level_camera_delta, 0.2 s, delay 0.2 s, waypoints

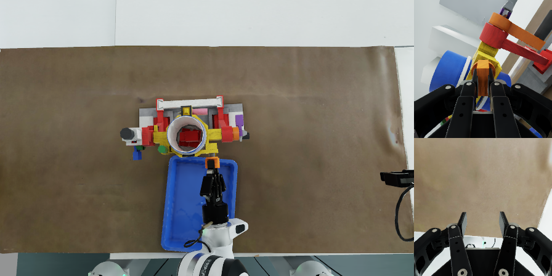R 456 552 -27, 0 100 0, 100 0 9, 54. L 13 664 0, -6 0 100, 42 90 3, 14. Camera 858, 0 99 12, 100 0 0

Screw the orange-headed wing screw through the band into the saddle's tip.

R500500500500501500501 L499499500499500500486
